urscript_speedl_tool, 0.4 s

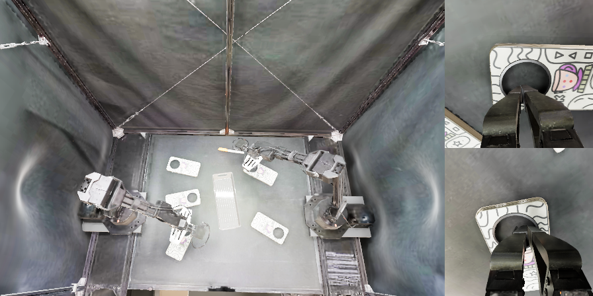R 160 1240 475, 0 100 -1, 63 0 77, 0. L -178 1239 164, 2 100 -1, -33 0 -94, 0. Camera 1255, 0 91 42, 100 0 0

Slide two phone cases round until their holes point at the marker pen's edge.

speedl(in_tool([-0.025, 0.119, 0.003, 0.00, -0.01, 0.27]), a=5) # right
rq_move(255) # right
speedl(in_tool([-0.123, -0.008, 0.000, 0.01, 0.00, -0.15]), a=5) # left
rq_move(255) # left
